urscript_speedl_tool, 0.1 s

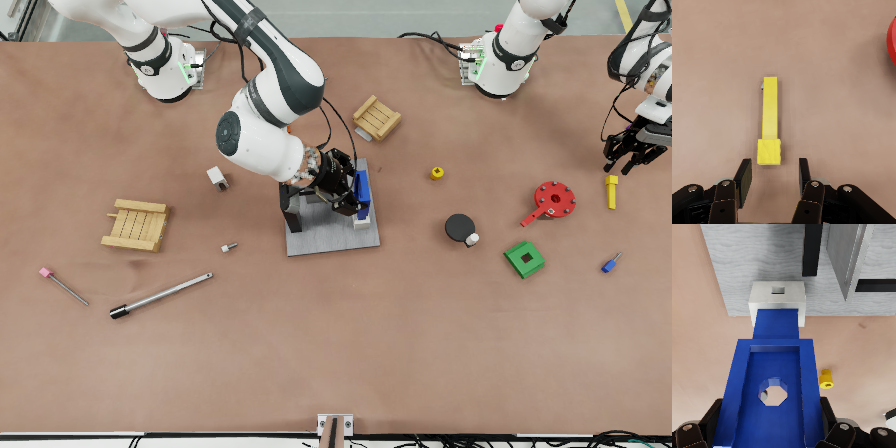R 44 746 354, 63 77 6, -11 2 99, 77. L 761 890 483, -8 91 -40, -98 0 21, 44. Camera 932, -2 94 34, 100 2 0

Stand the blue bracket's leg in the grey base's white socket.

speedl(in_tool([-0.004, 0.000, 0.002, 0.00, -0.04, -0.01]), a=5) # right
rq_move(149) # right
speedl(in_tool([-0.004, -0.002, 0.026, 0.00, 0.00, 0.00]), a=5) # left
rq_move(129) # left
